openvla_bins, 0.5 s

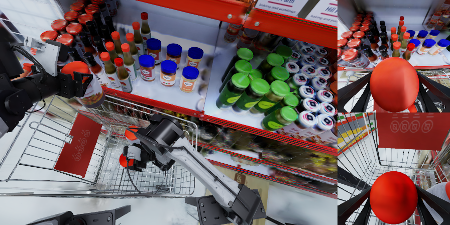R -199 228 771, -88 27 39, -5 -87 49, 79. L -276 -116 473, 23 -47 85, 96 28 -10, 82. Camera 583, 6 -46 -88

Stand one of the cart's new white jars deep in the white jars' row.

115 110 108 141 105 133 97 128 128 128 128 128 128 107
